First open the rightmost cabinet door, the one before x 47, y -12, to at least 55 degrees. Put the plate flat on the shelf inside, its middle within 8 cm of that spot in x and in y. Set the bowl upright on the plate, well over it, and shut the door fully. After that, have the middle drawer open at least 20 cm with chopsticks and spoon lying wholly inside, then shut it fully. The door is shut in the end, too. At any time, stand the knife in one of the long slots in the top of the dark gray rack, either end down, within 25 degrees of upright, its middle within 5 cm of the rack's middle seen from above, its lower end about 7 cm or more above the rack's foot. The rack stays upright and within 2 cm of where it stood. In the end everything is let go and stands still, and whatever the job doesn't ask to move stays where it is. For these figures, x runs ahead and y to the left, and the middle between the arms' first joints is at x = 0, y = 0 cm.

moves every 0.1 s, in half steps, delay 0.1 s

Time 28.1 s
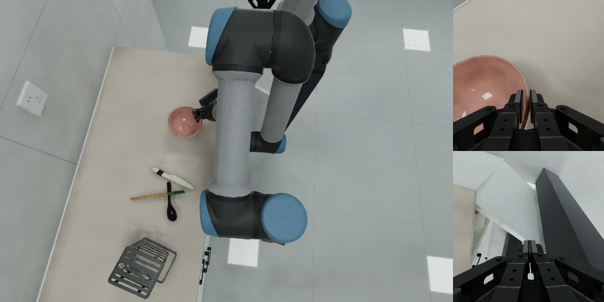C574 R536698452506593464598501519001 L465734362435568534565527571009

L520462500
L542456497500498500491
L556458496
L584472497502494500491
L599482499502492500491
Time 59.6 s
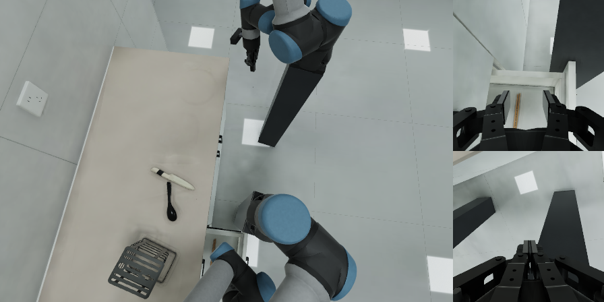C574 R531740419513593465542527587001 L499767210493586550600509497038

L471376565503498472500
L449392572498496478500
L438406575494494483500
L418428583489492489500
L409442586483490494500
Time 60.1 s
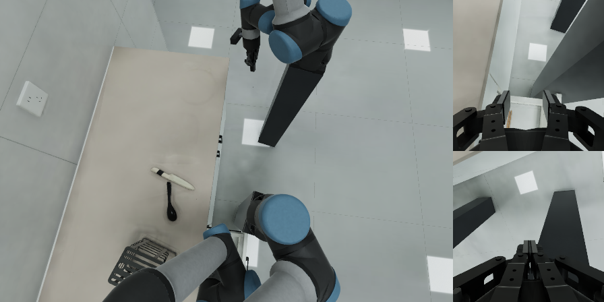C574 R531740419513593465542527587001 L489742226509587549600490500038

L397462590478488500500
L393472590472488503500
L387480591470488505500
L387480591468488505500
L387480589471488507500
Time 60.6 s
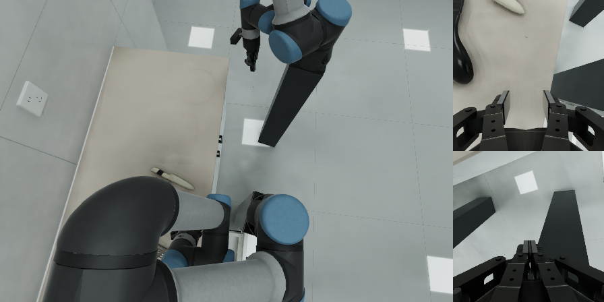C574 R531740419513593465542527587001 L465734246505595531599491511038

L389480588470488505500
L404482577474488505500
L419484565478490504500
L446490542486494503500
L463492528492496503500
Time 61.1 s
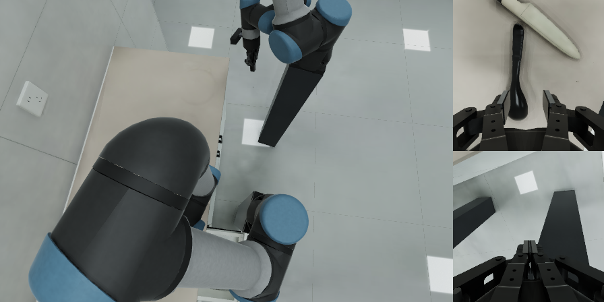C574 R531740419513593465542527587001 L443730264499599511598498521038

L483496512
L490498505
L498498500
hold
L498506502
L498514502
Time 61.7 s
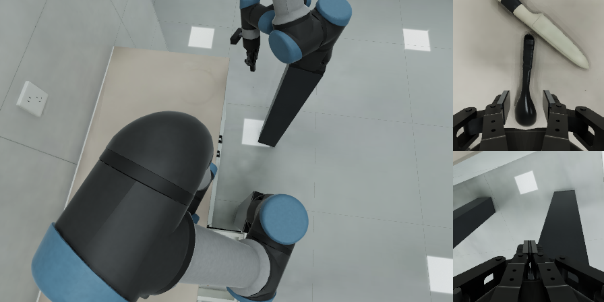C574 R531740419513593465542527587001 L440730266498600509597500522038

L498530502498502500500
L498540500
L498552502
L498554502
L498550504500502500500
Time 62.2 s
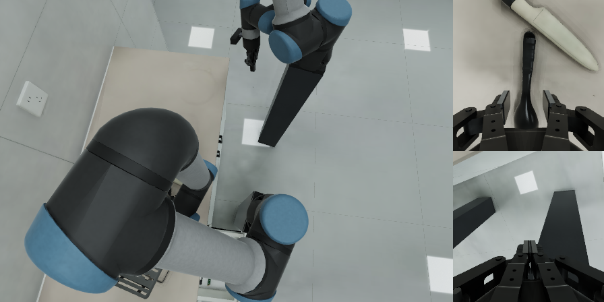C574 R531740419513593465542527587001 L440736266498600508598500521038

L498542502
L498528502
L498518502
L498508502
L498504500
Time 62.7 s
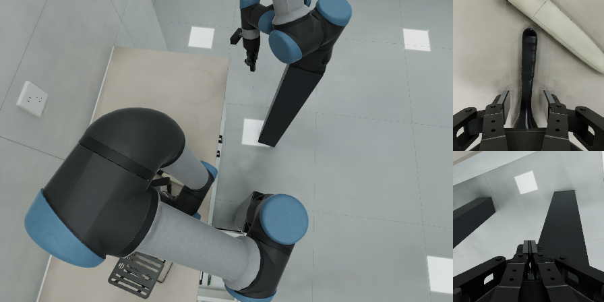C574 R531740419513593465542527587001 L440745267498600508598500521038

hold
hold
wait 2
L500502500500500500462
L500502500500500500462
L500502500500500500464
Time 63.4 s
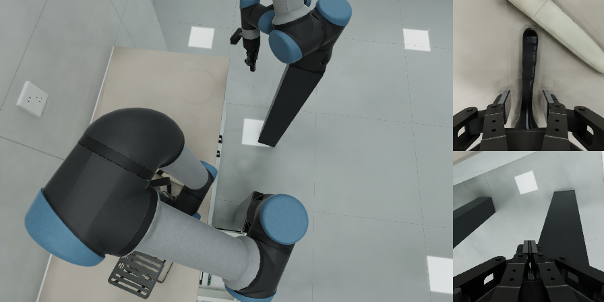C574 R531740419513593465542527587001 L440746267498600508598500521029

L500500500500500500479
L500500500500500500486
L500500500500500500486
L500494500500500500486
L500488500
L506476495
L513466491502500498490
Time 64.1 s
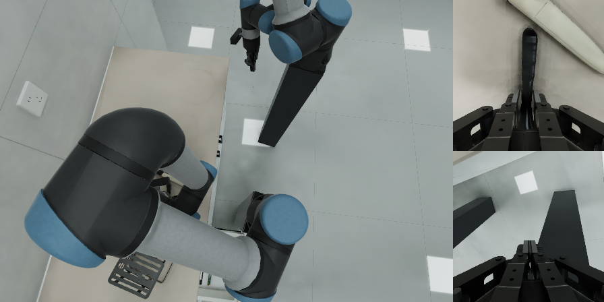C574 R531740419513593465542527587001 L440744267498600508598500521014

L533460472504500496490
L548462459507500493490
L573472434509500491490
L588482422511500487490
L605490408510500485490
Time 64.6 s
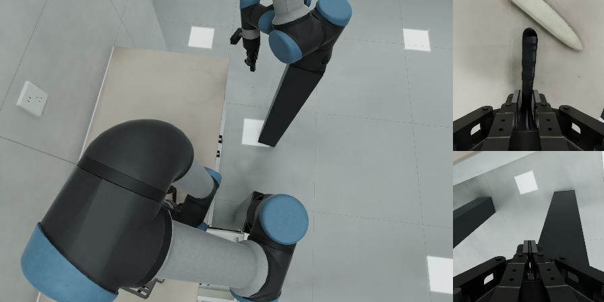C574 R531740419513593465542527587001 L450737258503599512598494520014

L609492406512498485490
L610496404513498487490
L606498404515500486490
L601514407513502491490
L593530410514502497490
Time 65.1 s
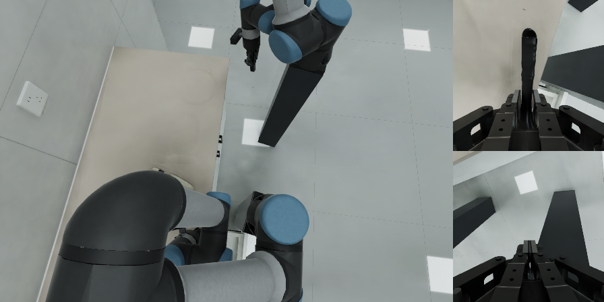C574 R531740419513593465542527587001 L474737236514597522596482520014

L581558413515502506490
L571574416515504512490
L560594421516506518490
L552602424516506520490
L540612427515506523490
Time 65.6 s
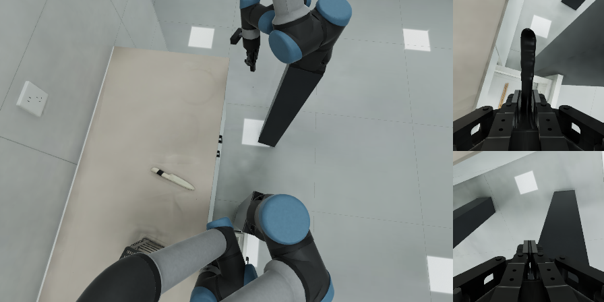C574 R531740419513593465542527587001 L490752216508594533598487514014

L531616430511508525490
L513622436505510526490
L504626441503510526490
L492630447499510524490
L488632449499510524490
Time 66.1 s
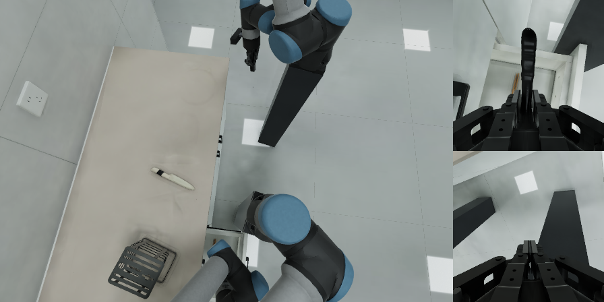C574 R531740419513593465542527587001 L494780201492592538600506507014

L483632452497510525490
L483630452497510525490
L479624456493510525490
L477620458491512525490
L474610469489510525490
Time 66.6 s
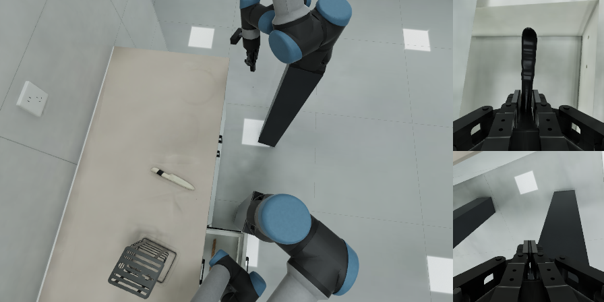C574 R531740419513593465542527587001 L490810189477590536597525498014

L473604475488510521490
L476594484490506517490
L481588488493506511490
L485574496497502506490
L490566499
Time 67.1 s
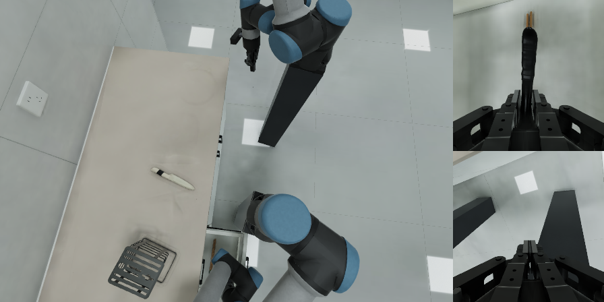C574 R531740419513593465542527587001 L485833184466589530592538490014

L494548503
L496538502
L496520504
L498512504
L498504504500500500514
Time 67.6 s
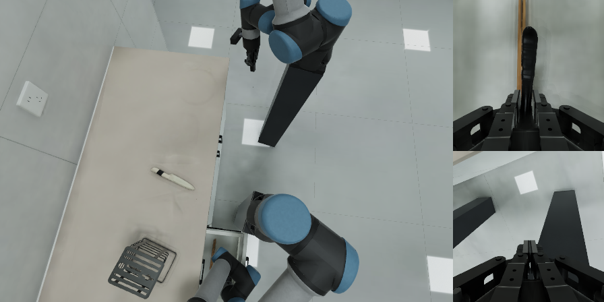C574 R531740419513593465542527587001 L483842184466589530592539489014

L498502502500500500514
L498502502500500500514
L500500500500500500507
hold
hold
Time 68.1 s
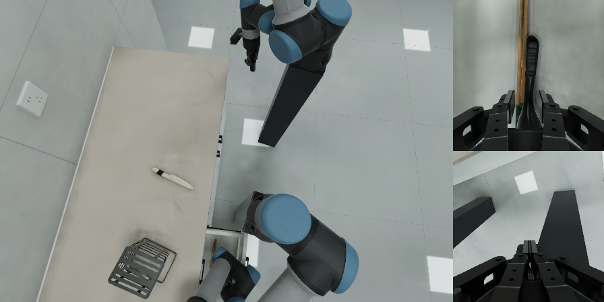C574 R531740419513593465542527587001 L483842184466589530591539489028

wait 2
L500494500
L502488500
L504470500
L506458497
L512436497
L516424496500502502500
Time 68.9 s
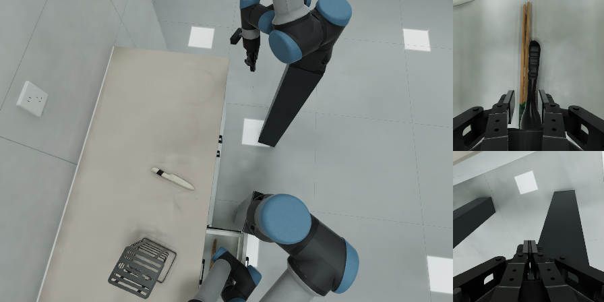C574 R531740419513593465542527587001 L484837184466589530592539489028

L526410497
L532406497501502506500
L544402497501502508472
L552402496501504510472
L571410490501504512474
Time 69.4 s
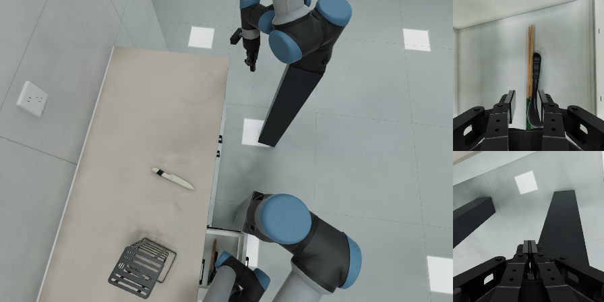C574 R531740419513593465542527587001 L492817184463588531590542488019

L583420485501502514489
L602442477502500520500
L612456474502500522500
L611484468503500528500
L601504465503500530499
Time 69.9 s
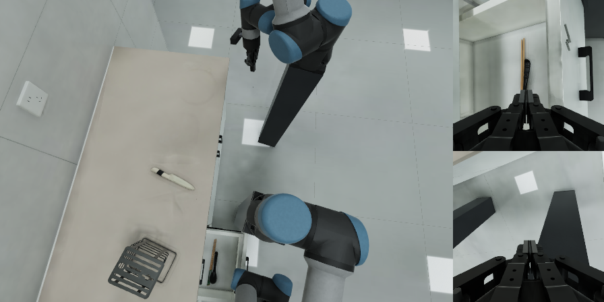C574 R531740419513593465542527587001 L513802180452581534583554488001

L573534464503498532499
L549550469503496532499
L516558478503496528499
L500554486503496524499
L489540493502498516499
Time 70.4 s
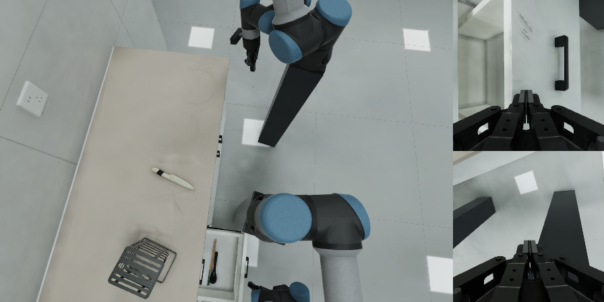C574 R531740419513593465542527587001 L526811174434566535568573491001

L491528495501498510499
L490512499
L488504501
L482500504
L478500504
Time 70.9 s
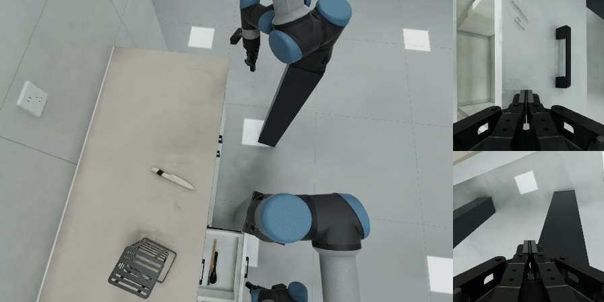C574 R531740419513593465542527587001 L523815173430562534564576492001

L477502507
L479500506
L473500507
L467500508
L449500510
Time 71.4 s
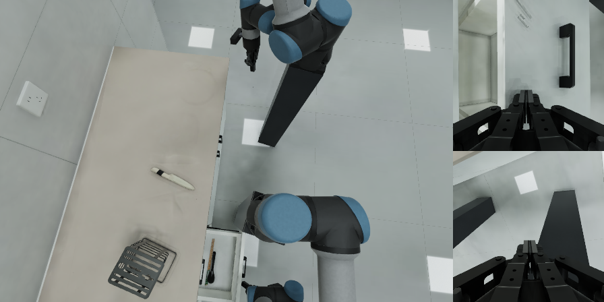C574 R531740419513593465542527587001 L518815173430562534564576492001

L439500513
L421500515
L413500515
L401500517
L399500517
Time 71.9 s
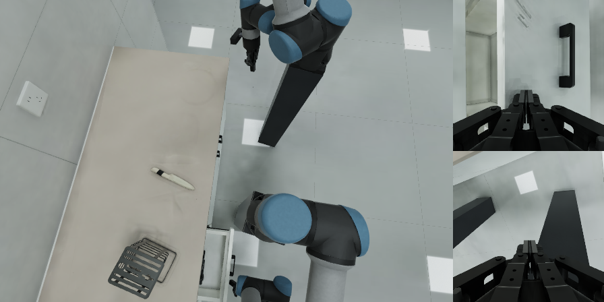C574 R531740419513593465542527587001 L504815175430562534564576492001

L399500517
L403500516
L413500513
L423500512
L439500511
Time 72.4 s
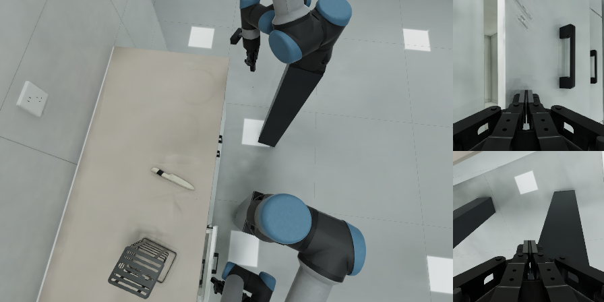C574 R531740419513593465542527587001 L480815178430562534564576492001

L449500510
L466502506
L476502505
L490502501
L496500500
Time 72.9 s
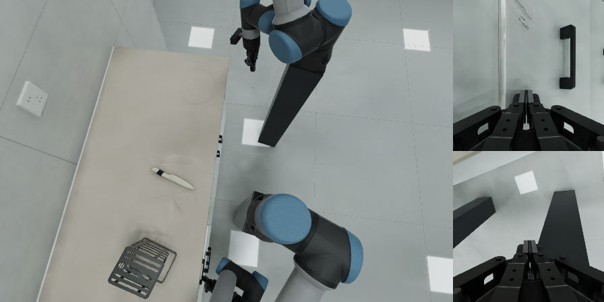C574 R531740419513593465542527587001 L471815179430562534564577492001

L500502500
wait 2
L498500500
L496500500
L494500501
L496500500
L496500500
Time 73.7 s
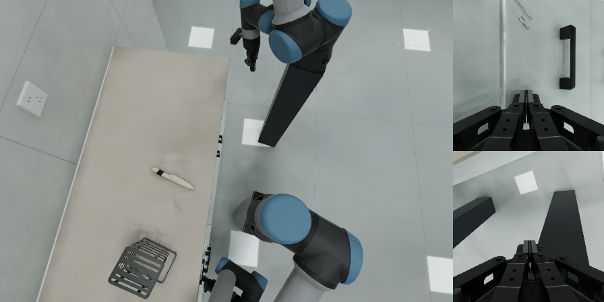C574 R531740419513593465542527587001 L470815180430562535564576493001

hold
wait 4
L504500500
L510498499
L522490500
L532484501500502500499
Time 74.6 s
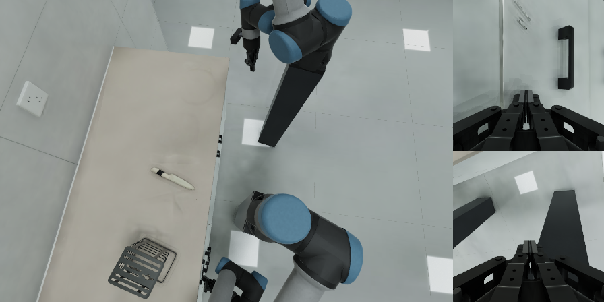C574 R531740419513593465542527587001 L471815180430562535564576492001

L548464513500510496499
L555448524499518492499
L559422544496528484536
L558410554494534481536
L556396570494542479535
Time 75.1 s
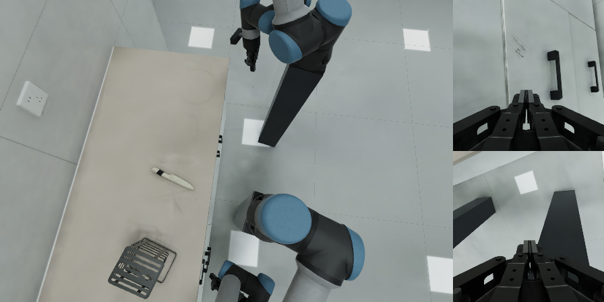C574 R531740419513593465542527587001 L482805185439567542567572483009

L554390575493546477522
L545386582493548477510
L539386582493548477500
L526386588494550479500
L518386589494550481500
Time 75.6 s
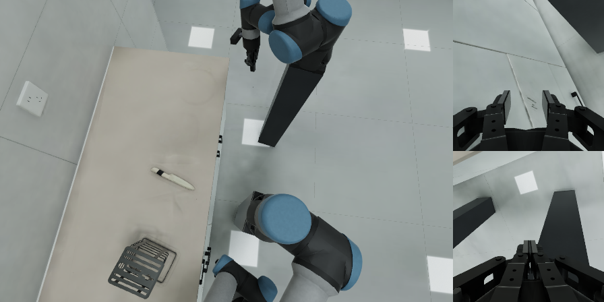C574 R531740419513593465542527587001 L492782202467577554568559457037

L506386592494550483500
L502386592496550482500
L490392596492548481500
L482396596488548483500
L465410600482546486500
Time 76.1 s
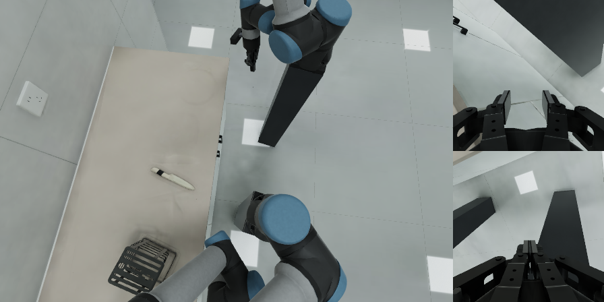C574 R531740419513593465542527587001 L493754225505583556551546427037

L454416599481546488500
L441428603477544488500
L433434602475544489500
L420446601474542487500
L412454598476542486500
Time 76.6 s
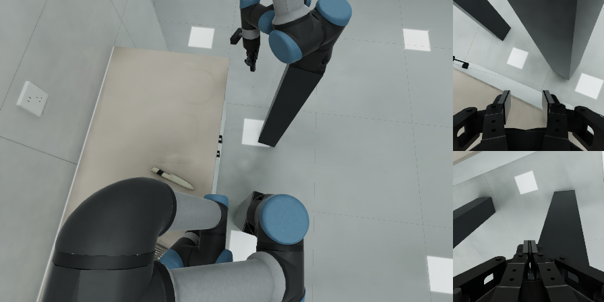C574 R531740419513593465542527587001 L480737248531589534525527407037

L402464597480540484500
L399472593482540482500
L393478592484540482500
L393480590484540480500
L391480590484540480500
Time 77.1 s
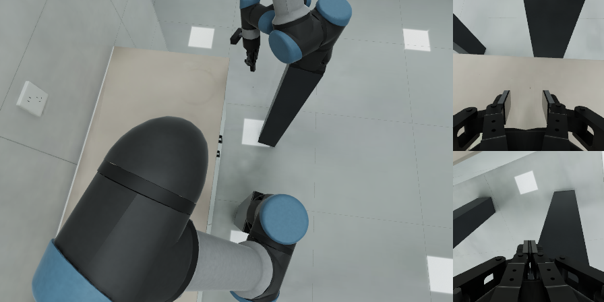C574 R531740419513593465542527587001 L457730271550586507495511401037

L391482590484540480500
L393482588486540479500
L395484588486538479500
L411486574486532481500
L426488562488528485500
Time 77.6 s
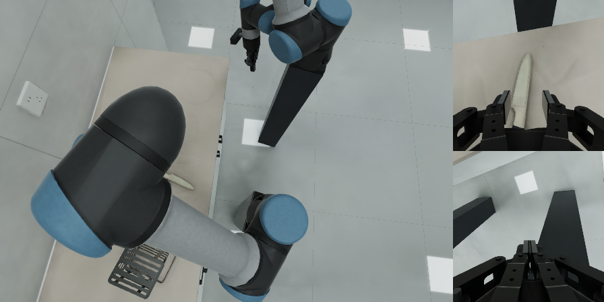C574 R531740419513593465542527587001 L432726291562576479466502406037

L452492537493520491500
L467496526495514494500
L487498509498506496500
L496500502
hold
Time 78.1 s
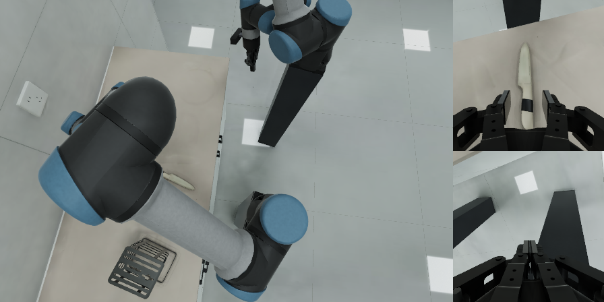C574 R531740419513593465542527587001 L423724299563571468455500411037

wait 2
L502504498
L502510498
L504522498
L504532496
L506546495
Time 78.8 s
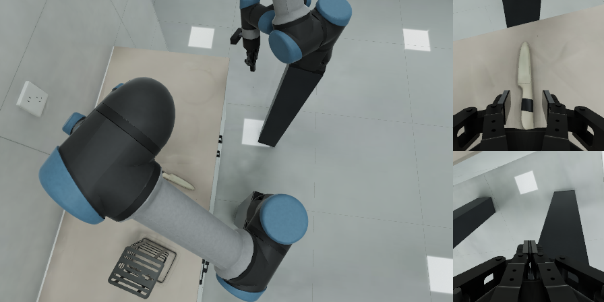C574 R531740419513593465542527587001 L423726299563571468454500411037

L508554495
L508558495
L508556495
L508550495
L508544495
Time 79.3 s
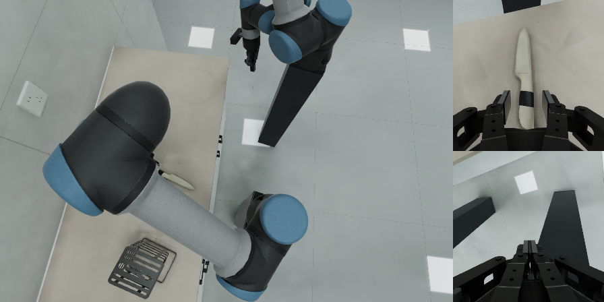C574 R531740419513593465542527587001 L424738298563571468454500411037

L506532497
L506524497
L504514500
L504510500
L502504500
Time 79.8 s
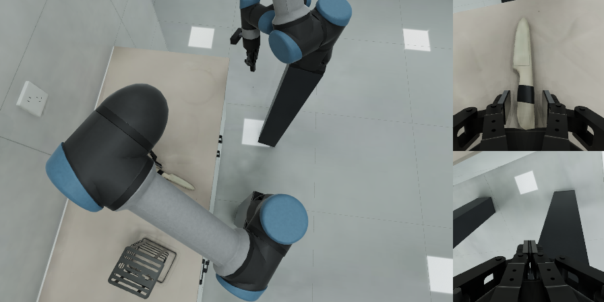C574 R531740419513593465542527587001 L425744298563571468454500411037

hold
hold
hold
L502502500498500500463
L502502500498500500463
L502502500500500500465
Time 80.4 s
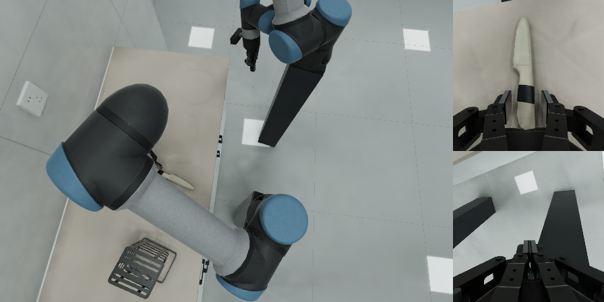C574 R531740419513593465542527587001 L425745298563571468454500411028

L500500500500500500480
L500500500500500500481
L500500500500500500481
L500500500500500500481
hold
L500494498
L500486500
L500466496498498502490
L499450494
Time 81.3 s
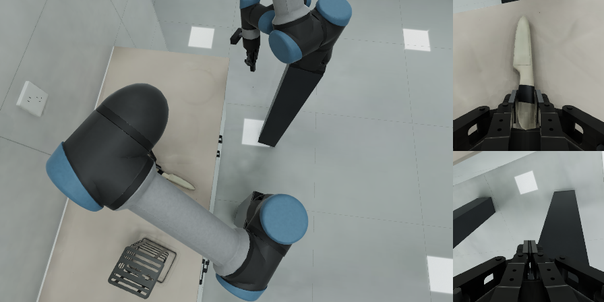C574 R531740419513593465542527587001 L426744298563570468455500411019

L502422478495490513490
L504406465494484521490
L506390443488472536490
L507388433486466542490
L507382419483458548490
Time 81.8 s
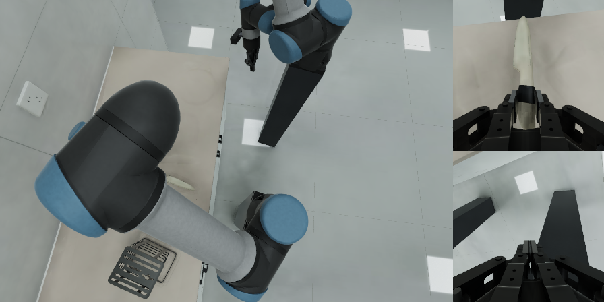C574 R531740419513593465542527587001 L427725290556578471467488406019

L507382415481456550490
L508380411480454552490
L508380411481456552490
L510380410481456552490
L510380410481456552490
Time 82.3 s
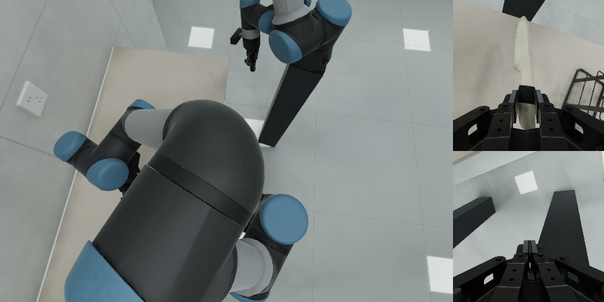C574 R531740419513593465542527587001 L429698270531591473509469405019

L510382408481454552490
L510380408481456552490
L510380408481454552490
L512380408480456552490
L510386406480456552490
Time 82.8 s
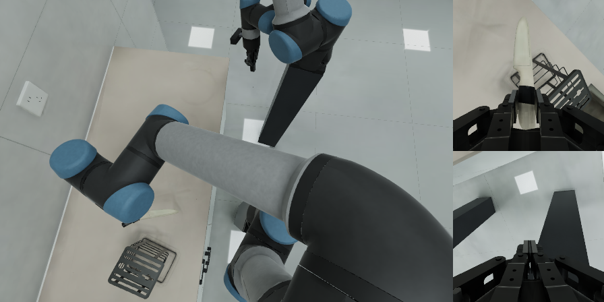C574 R531740419513593465542527587001 L432671250503594465554469422019

L510388406480458552490
L508406405478460553490
L506420403475462551490
L503454413476468543490
L500476426478474537490
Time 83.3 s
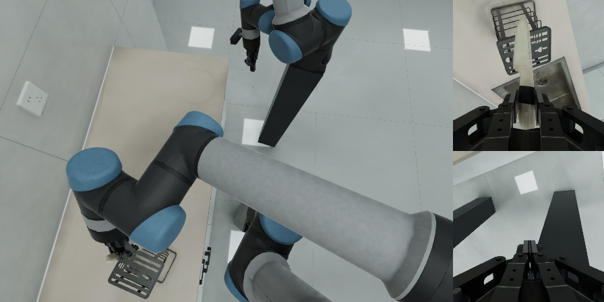C574 R531740419513593465542527587001 L433651230482583448583485447019

L499502450484484524490
L498510466490490517490
L500516486497496508490
L501514492
L500508498
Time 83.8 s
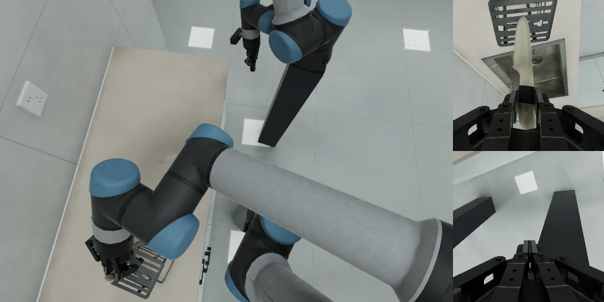C574 R531740419513593465542527587001 L433650219474573436591497459019

hold
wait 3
L500500498
L498502498
L496506498498500498490
L494510501
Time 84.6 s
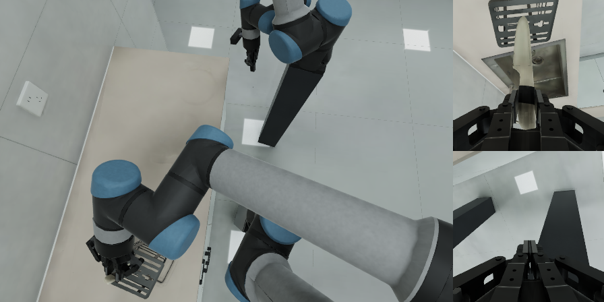C574 R531740419513593465542527587001 L433651219474572436591497459019

L494512501
L492512501
L496514498
L498514498
L500514498
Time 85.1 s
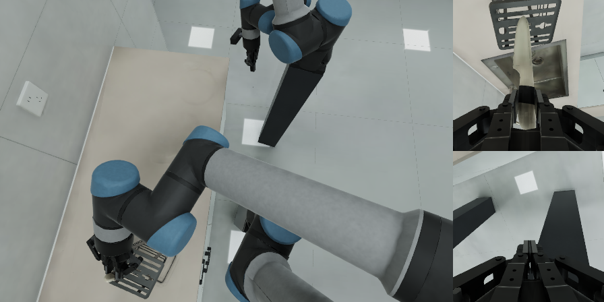C574 R531740419513593465542527587001 L432654219475572436591496459019

L500514500
L500514500
L500512500
L500508500
L500506500
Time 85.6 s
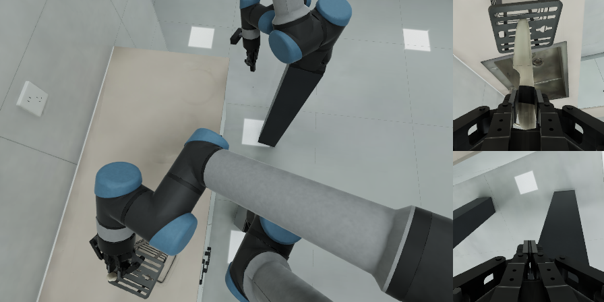C574 R531740419513593465542527587001 L432656219475572435591496459019

hold
hold
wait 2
L500504500
L500506500
L500516500
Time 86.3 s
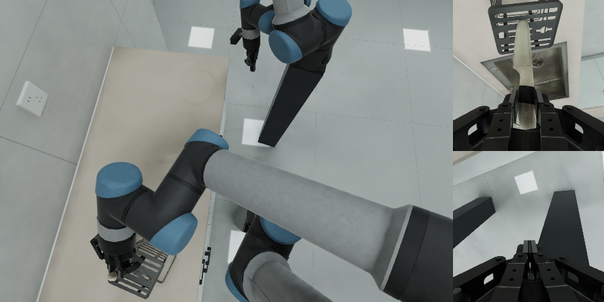C574 R531740419513593465542527587001 L431657219475572435591496459019

L502524500
L502536500
L500542500498500500490
L500548500
L500548500
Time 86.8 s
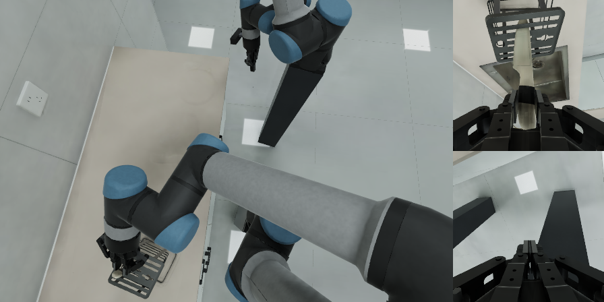C574 R531740419513593465542527587001 L432664219475572435591495459019

L500548500
L500546500
L500540500
L500534500
L500524500
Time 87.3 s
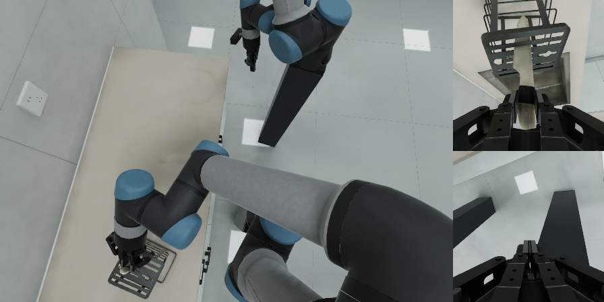C574 R531740419513593465542527587001 L432675219475571435591495459019

L500518500
L500510500
L500508500
hold
hold
